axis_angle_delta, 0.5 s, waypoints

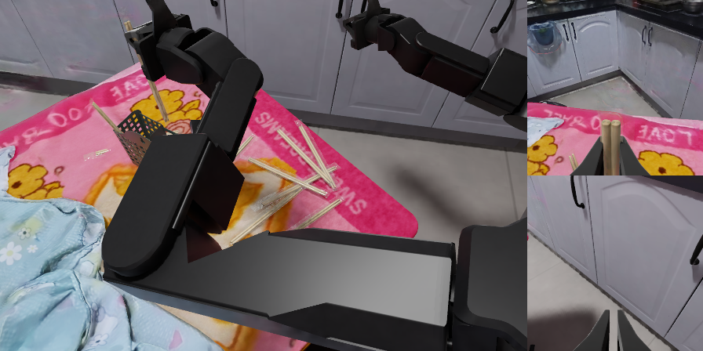R 526 -397 153, 89 -27 -36, -28 -96 0, 5. L 642 107 335, 98 9 -19, 7 -100 -6, 9. Camera 114 388 739, 38 -43 -82, -75 -66 0

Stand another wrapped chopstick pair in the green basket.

right position: 0.0 0.0 0.0; gripper: 0.5
left position: 0.3 1.6 -6.8; rotation: -0.28 -0.78 0.55 9.2; gripper: 0.4
